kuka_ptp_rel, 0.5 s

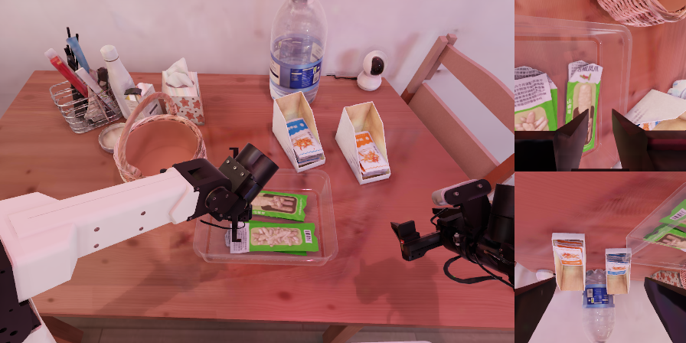R joints -14 47 37 -38 -24 -22, 253 -295 168, 67 22 -71, -30 95 1, 88. L joints -50 103 80 -37 -27 -128, 348 25 128, 59 -5 -80, 80 -4 59, 24. Camera -20 0 696, 59 -2 -80, -3 -100 0

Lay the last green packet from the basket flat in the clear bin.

R: GRIP(87.4)
L: PTP_REL {A1 -1.92, A2 -10.43, A3 0.34, A4 -11.28, A5 -0.55, A6 -1.71}
L: GRIP(87.8)
